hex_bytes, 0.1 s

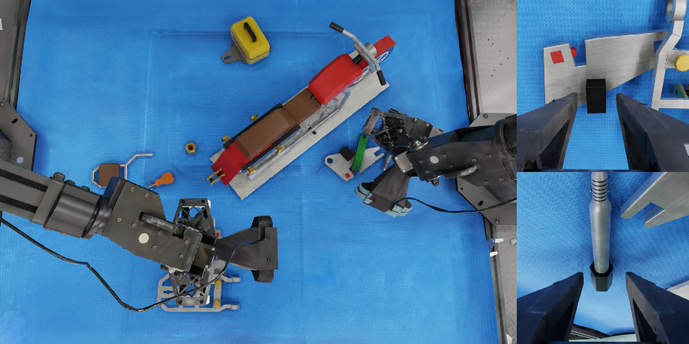R 291 655 214, 23 85 47, -91 2 42, 30. L -76 645 -9, -2 100 -3, 1 -3 -100, 27. Camera 675, 4 98 19, 100 -4 0

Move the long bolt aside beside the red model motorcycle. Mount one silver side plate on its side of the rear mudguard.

7FB80481C8008008008BE7FF7F481880580B7FE942
